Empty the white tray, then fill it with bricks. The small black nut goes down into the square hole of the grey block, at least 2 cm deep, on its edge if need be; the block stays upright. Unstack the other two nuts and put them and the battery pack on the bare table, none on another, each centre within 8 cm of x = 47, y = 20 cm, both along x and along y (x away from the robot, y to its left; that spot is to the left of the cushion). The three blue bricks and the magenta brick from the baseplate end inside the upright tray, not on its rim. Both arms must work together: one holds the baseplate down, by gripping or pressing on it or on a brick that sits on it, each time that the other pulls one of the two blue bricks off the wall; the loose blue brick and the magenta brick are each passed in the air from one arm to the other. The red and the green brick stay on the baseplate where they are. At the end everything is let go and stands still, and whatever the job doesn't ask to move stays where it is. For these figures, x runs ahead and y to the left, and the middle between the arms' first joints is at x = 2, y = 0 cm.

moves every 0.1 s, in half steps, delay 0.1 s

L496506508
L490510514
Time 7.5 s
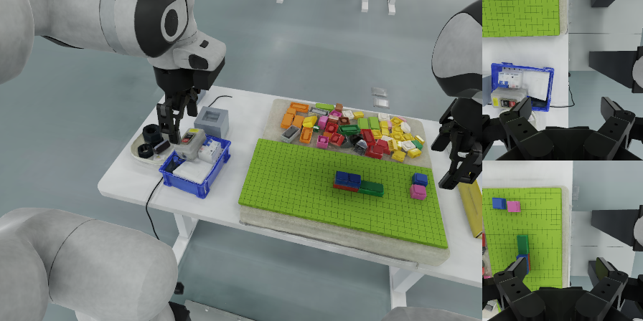C548 R589607339499600501474501403085e557525223 L469610369499600498474498404085e437525257

L469536546500506500500
L448558577500510500500
L422584607500514500491
L407602625498516501491
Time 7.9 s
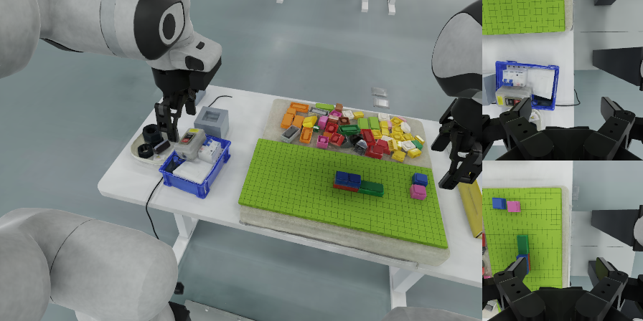C548 R589607339499600501474501403085e557525223 L466614375500600500472500404083e438523262

L402610635496518501494
L402612641497518503500
L404612645498520505500
L404612647498520505500
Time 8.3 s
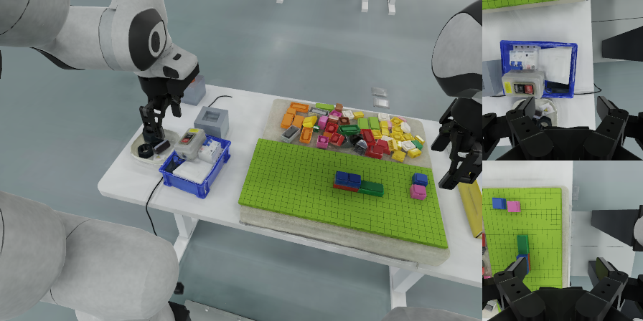C548 R589607339499600501474501403085e557525223 L453628393502600501465501406076e441518283

L404612647498520505500
L404612647497520503500
L407612648496518501500
L409614647497518499500
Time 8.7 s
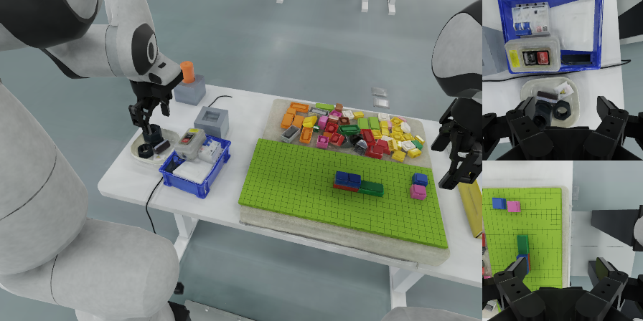C548 R589607339499600501474501403085e557525223 L439643412500600501457501410076e445519310

L419612633497516499500
L429610619498516501500
L453588586500512500500
L475566557499508498500
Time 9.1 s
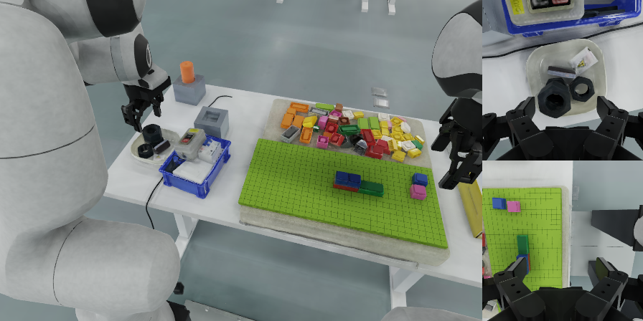C548 R589607339499600501474501403085e557525223 L427658429499600500451499413076e446528333

L493538534
L501516521
L500504513
L501500508
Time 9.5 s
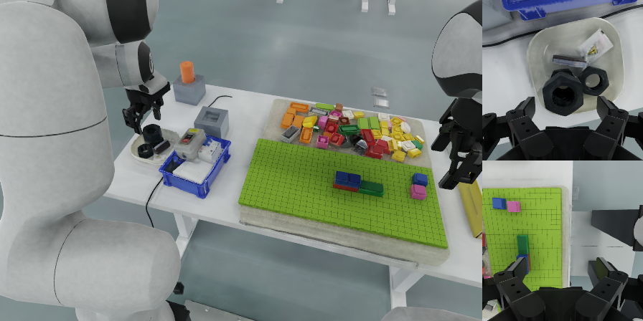C548 R589607339499600501474501403085e557525223 L425664434498600499449498414076e446533341

L499502504
L501504502
L500504500
L500504500
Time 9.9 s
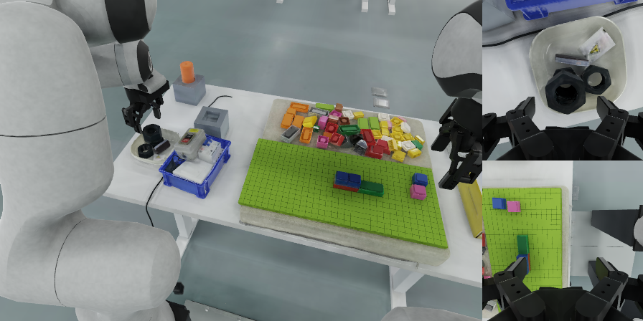C548 R589607339499600501474501403085e557525223 L425664435500600500448500414076e446533341

hold
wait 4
L502500499500496500500
L502500499500490500500
L505508496501482502500
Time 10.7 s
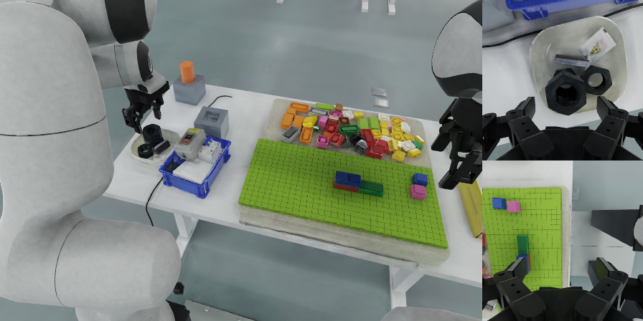C548 R589607339499600501474501403085e557525223 L425665435500600500448500414076e446533341

L507516496501472502500
L507532496501476502500
L507546496501482502500
L504544494501488502500
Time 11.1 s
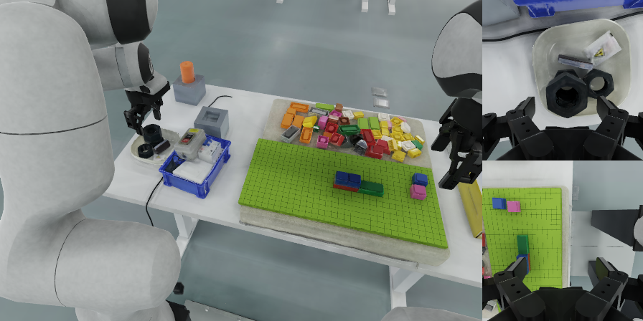C548 R589607339499600501474501403085e557525223 L426667435501600500456500410076e446534342

L504536494501490502500
L505520496501492502500
L506506498501494502500
L506498498501494502500
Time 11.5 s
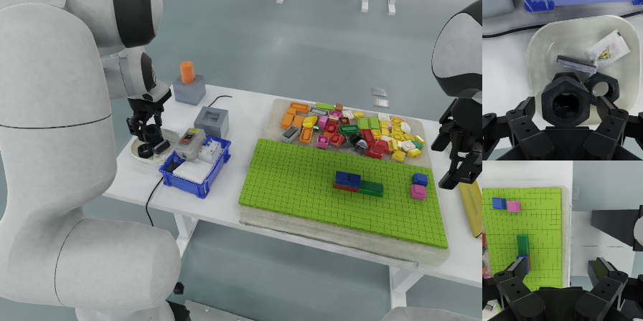C548 R589607339499600501474501403085e557525223 L426672434501600499458500409076e446536345

L504496499501494502500
L504496499501494502500
L504496499501494502500
L504496499501496502460
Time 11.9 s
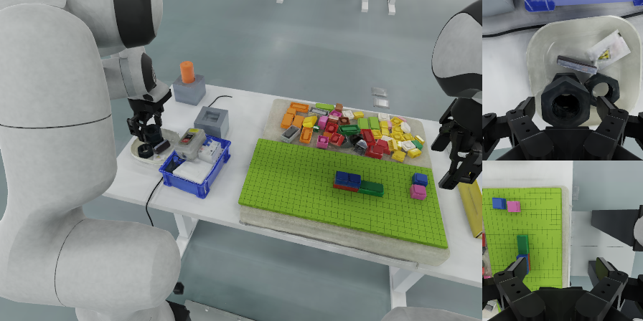C548 R589607339499600501474501403085e557525223 L426672434501600499459500409076e446537345

L504496499501498502460
L501496497501500502460
L499498496501500502460
L496498495501500502460
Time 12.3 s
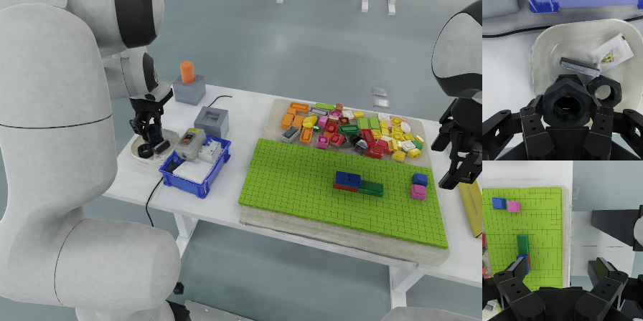C548 R589607339499600501474501403085e557525223 L427672435501600500460500408053e447537345

L496498495501500502460
L496498493501502502460
L498498494499502503460
L498498494
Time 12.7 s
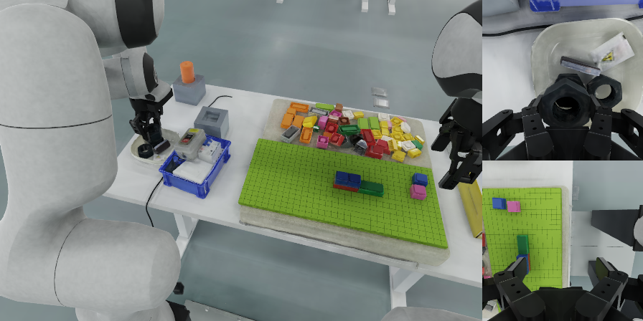C548 R589607339499600501474501403085e557525223 L426672435500600500460500408051e447537345

L500498494
L500498494
L501498496
L499494498
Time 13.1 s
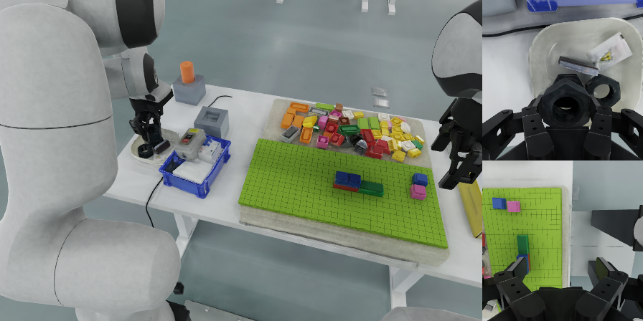C548 R589607339499600501474501403085e557525223 L426672434499600500459500409051e447536345

L499488498
L499468498
L501450496
L502446495
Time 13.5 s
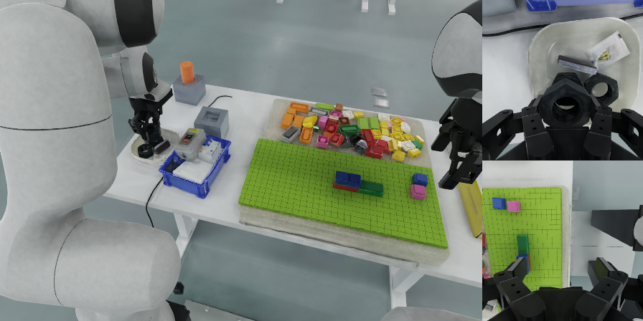C548 R589607339499600501474501403085e557525223 L426671434499600500459500409051e447535344

L502448493
L504464492
L504482492
L502494495
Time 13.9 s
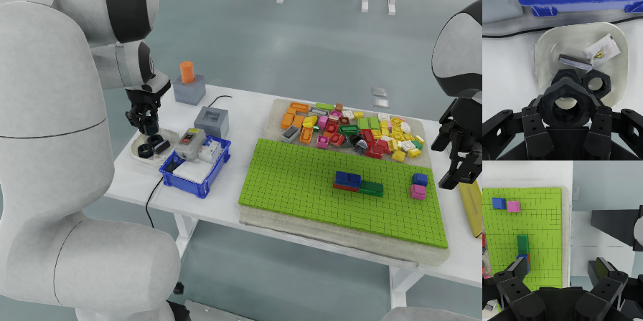C548 R589607339499600501474501403085e557525223 L426664434499600501459500409051e447532340

L502500495
hold
hold
hold
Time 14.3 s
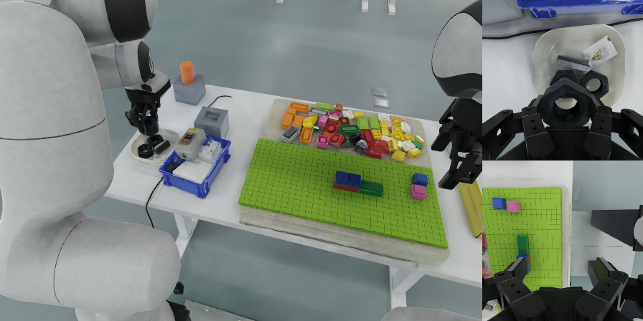C548 R589607339499600501474501403085e557525223 L426663433499600500459500409051e447532339

hold
L499498504
L499498504
L499498504
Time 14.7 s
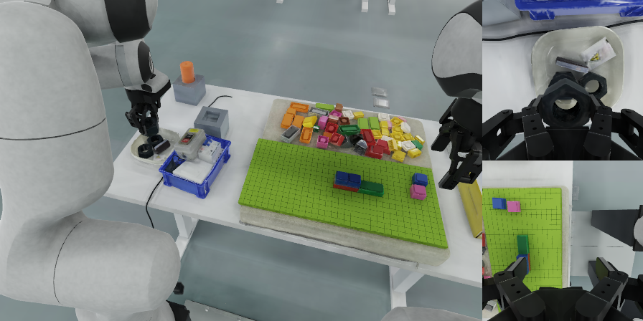C548 R589607339499600501474501403085e557525223 L426663433499600499459499409051e447532339

L499498504
L499498504
hold
hold
hold
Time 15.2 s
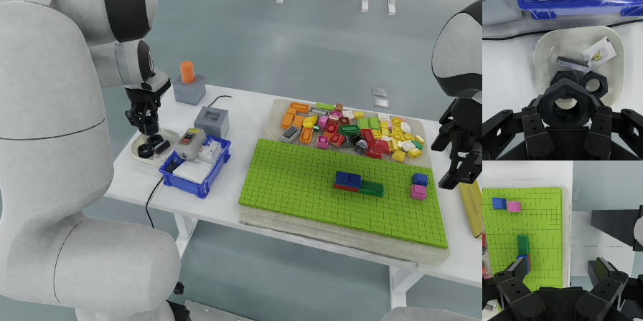C548 R589607339499600501474501403085e557525223 L426663433500600500459499409051e447532339

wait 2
L500494500
L500484500
L503444497
L506404494
L536368469502498499490
L564346445504496499490
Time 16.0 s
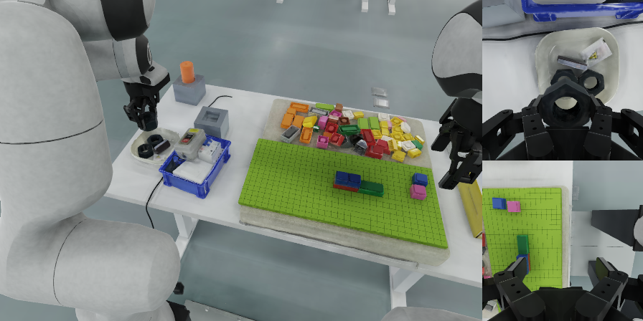C548 R589607339499600501474501403085e557525223 L426656433499600499460498409051e447530335

L599370407503494497490
L627402376503492497490
L641448355501492497490
L644480347501492497490
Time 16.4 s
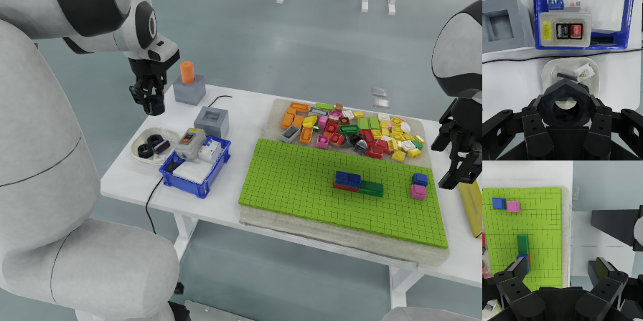C548 R589607339499600501474501403085e557525223 L439637425499600499463499407051e447521319

L642498346501494497490
L639504349504492499490
L634502355506492498490
L633498362508492497490
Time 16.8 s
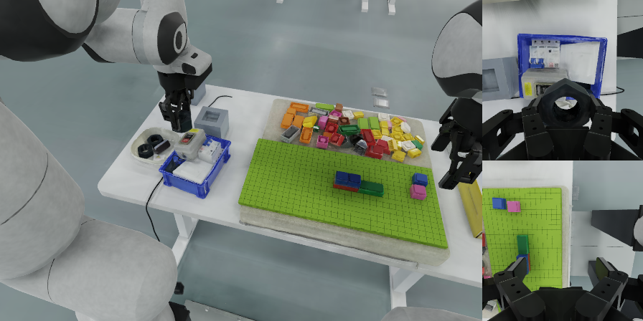C548 R589607339499600501474501403085e557525223 L462636404499600496467496406051e446517302

L627506370508492497490
L621516377509492497490
L590544406509494497490
L565568431507494496490
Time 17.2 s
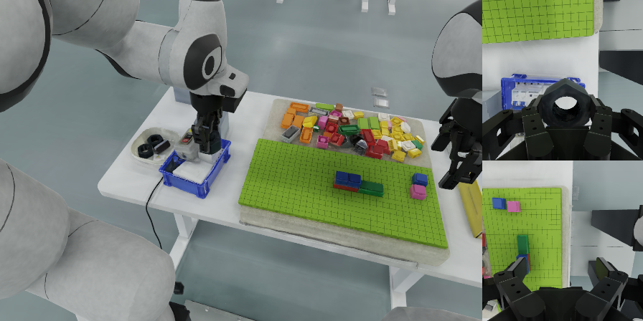C548 R589607339499600501474501403085e557525223 L481637386497600497470497405051e445517291

L533588461504494494490
L515600482502496493490
L509608495502496493490
L509612501502496493490
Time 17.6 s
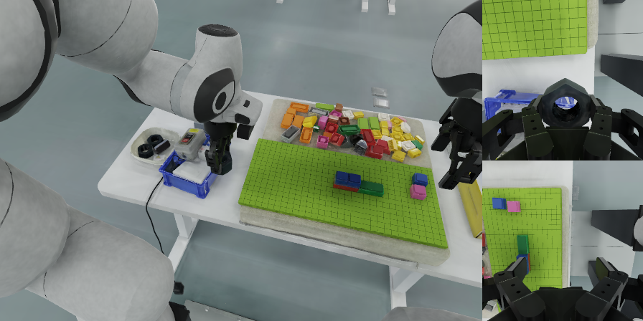C548 R589607339499600501474501403085e557525223 L486648379497600500470499404051e447517292

L508614504500496494490
L508614504501498496490
L506610504
L504606507
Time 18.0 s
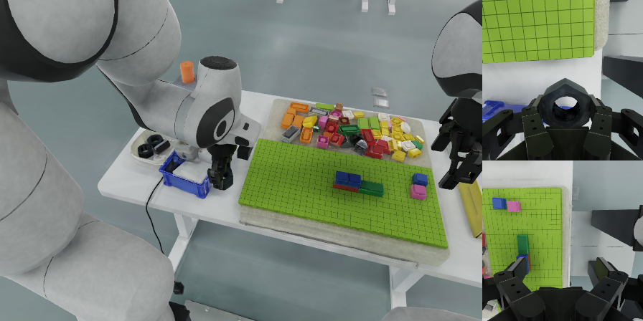C548 R589607339499600501474501403085e557525223 L487663378498600500471499404051e453518305

L504588507
L503574508
L503548509
L503530514
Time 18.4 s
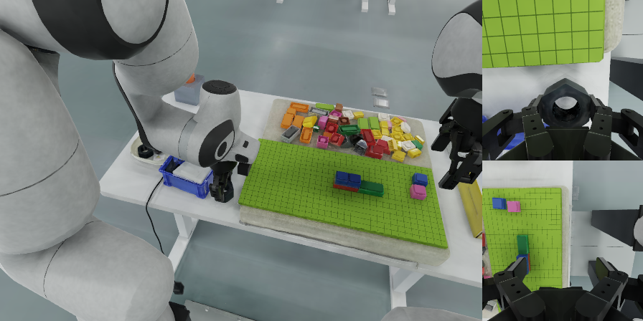C548 R589607339499600501474501403085e557525223 L487675377499600499471498404051e458521316

L503516516
L503508516
L503506514
L502506512
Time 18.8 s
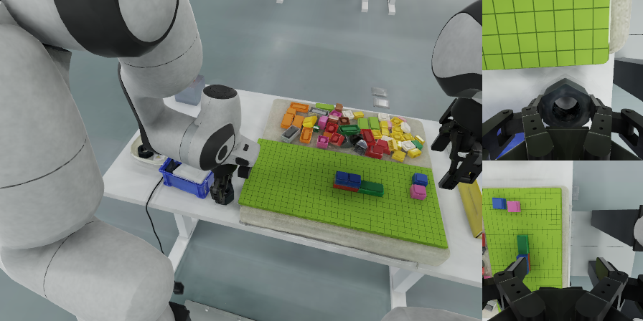C548 R589607339499600501474501403085e557525223 L487677378499600499471498404051e459522319

L499506511501498497522
L498506507501498497522
L499504504499500498522
L502502499499500498515
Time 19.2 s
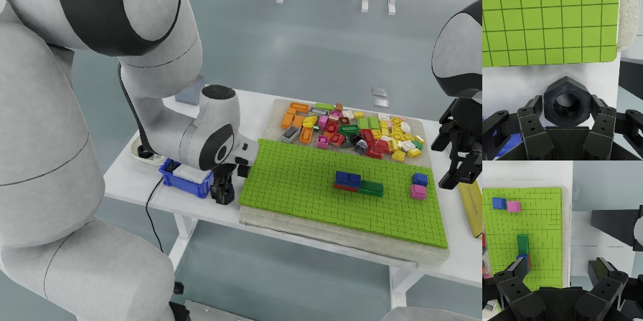C548 R589607339499600501474501403085e557525223 L487677379499600500472500404062e459523320

L504500499500502500507
L503500497
hold
hold
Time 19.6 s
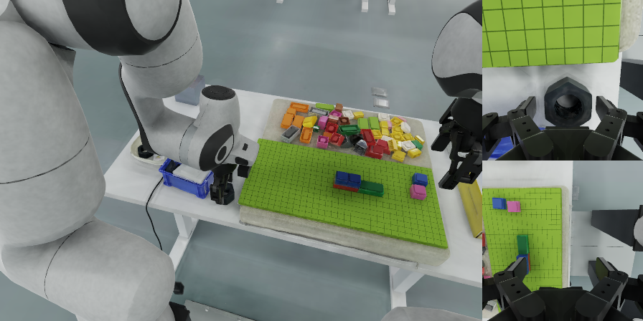C548 R589607339499600501474501403085e557525223 L487678379500600500472500404073e459523321

hold
hold
hold
hold
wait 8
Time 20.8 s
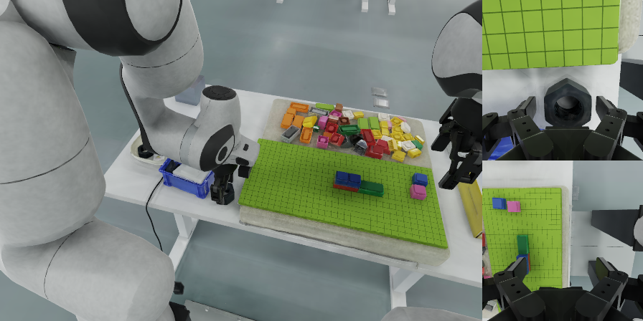C548 R589607339499600501474501403085e557525223 L487678379500600500472500404073e459523320

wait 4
L500490500
L500480500
L500440500
L500398500
L496356501498498501500
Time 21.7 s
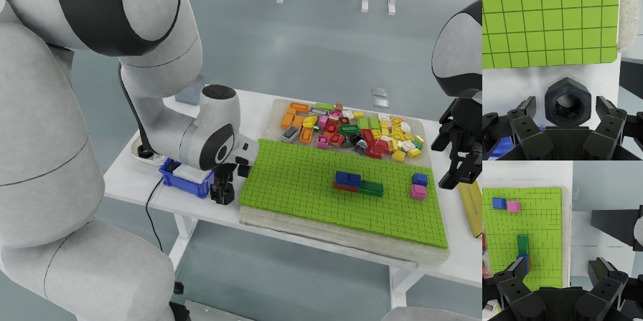C548 R589607339499600501474501403085e557525223 L487676379500600500471500404073e458522318

L492326501500496500500
L464332519499480503500
L434350535498466505500
L394400560497446510480
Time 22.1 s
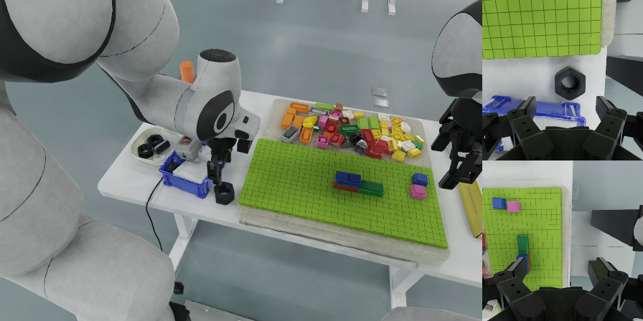C548 R589607339499600501474501403085e557525223 L485656382498600500474500404073e451517302

L365442580494432515480
L346476593493426517483
L344494600490422520492
L346504607490420520500
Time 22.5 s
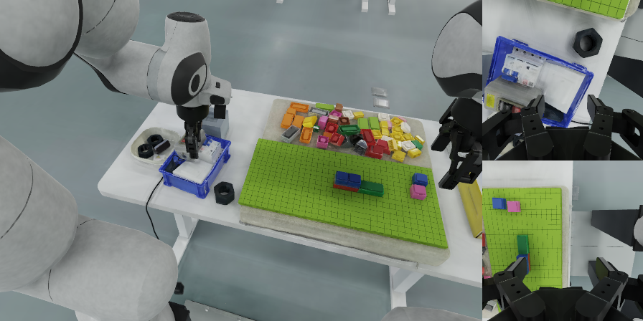C548 R589607339499600501474501403085e557525223 L465645392494600499504499400053e447517297

L350506612489420523500
L352524616489420523500
L352538618489420523500
L365574612490426520500
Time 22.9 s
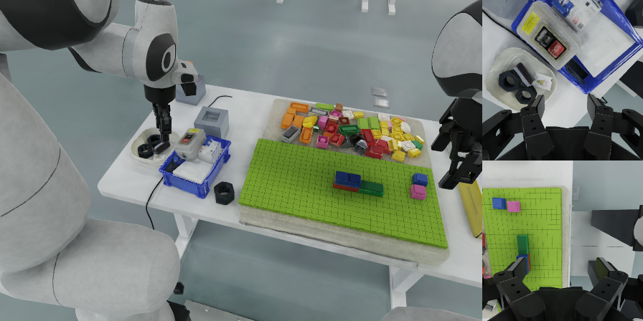C548 R589607339499600501474501403085e557525223 L442645407487599492541499409053e446519311

L377604603489432518500
L414624578490450514500
L449634555491466511500
L481610538496480506500
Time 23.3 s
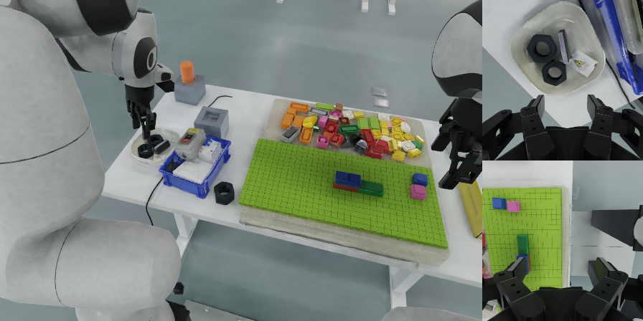C548 R589607339499600501474501403085e557525223 L423658418483597484566500424053e446527331

L497582528497488503500
L503542522499490503500
L505514520500492500500
L506500517502492499500
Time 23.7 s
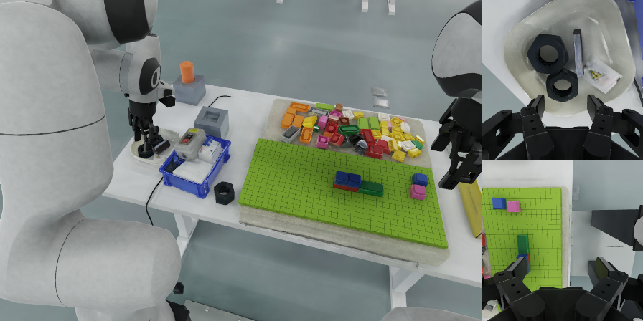C548 R589607339499600501474501403085e557525223 L421671420481596481568499427053e446534342

L505496515502492499500
L506498511502492499500
L507500508502492499500
L506502506500494500500
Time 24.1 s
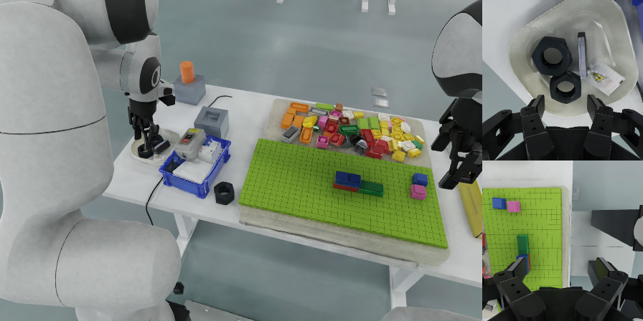C548 R589607339499600501474501403085e557525223 L421671421481596482569500428053e446534342

L506502504
L503504503
hold
hold
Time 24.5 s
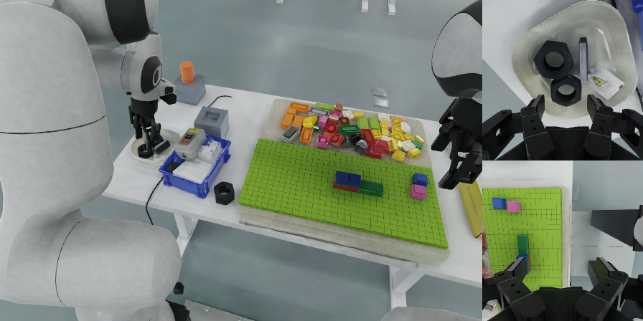C548 R589607339499600501474501403085e557525223 L422671422481597482570501429053e446534342

hold
hold
hold
hold
